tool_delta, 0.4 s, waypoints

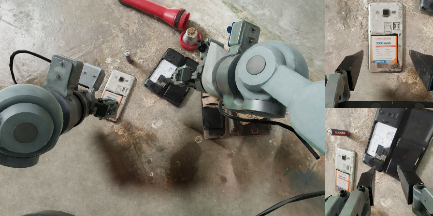R 28 632 200, -41 88 24, 89 45 -12, 31. L -146 633 160, 13 93 34, 94 -1 -34, 62. Camera 706, -1 98 21, 100 1 0

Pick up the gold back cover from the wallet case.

R502541466488498480526 L503500500500500500501
